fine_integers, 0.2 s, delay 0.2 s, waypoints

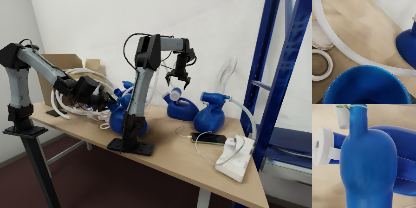R 378 -465 211, 34 15 -93, -5 -98 -18, 98. L 175 -128 130, 80 -40 -45, -1 -75 66, 52. Camera -431 -527 369, 92 22 -33, 23 -97 0
37835,-46547,21127,-29258,1177,-5104,9820,17485,-12762,12953,22011,4009,11043,5178

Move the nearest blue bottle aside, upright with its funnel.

39095,-46656,18327,-29279,1173,-5080,9820,17189,-13244,12753,21222,4687,11084,1172
